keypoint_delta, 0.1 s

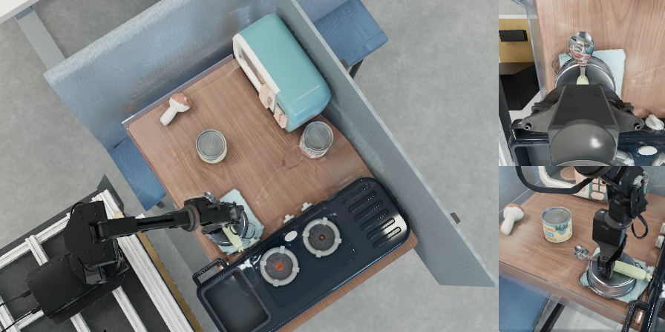R -53 1418 117, -2 100 0, 84 2 54, 40. Camera 1475, 0 99 17, 100 0 0

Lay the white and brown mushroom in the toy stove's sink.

R492459515504500507497500495
